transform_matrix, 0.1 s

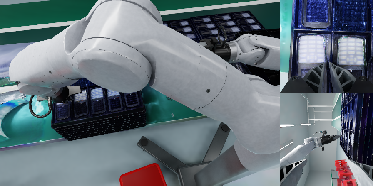R 320 194 274, -2 100 0, 0 0 -100, 65. L 274 650 167, 26 2 -97, 6 -100 0, 8. Camera -125 440 762, 55 -9 -83, -17 -99 -1
right matrix: 1.000 0.001 -0.019 0.320 0.019 -0.003 1.000 0.194 0.001 -1.000 -0.003 0.274; gripper: 0.065
left matrix: 0.964 0.061 0.259 0.274 0.059 -0.998 0.015 0.650 0.259 0.000 -0.966 0.167; gripper: 0.008

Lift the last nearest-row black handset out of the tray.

right matrix: 1.000 0.001 -0.020 0.321 0.020 -0.002 1.000 0.194 0.001 -1.000 -0.002 0.274; gripper: 0.066
left matrix: 0.964 0.061 0.259 0.274 0.059 -0.998 0.015 0.650 0.259 0.000 -0.966 0.165; gripper: 0.000
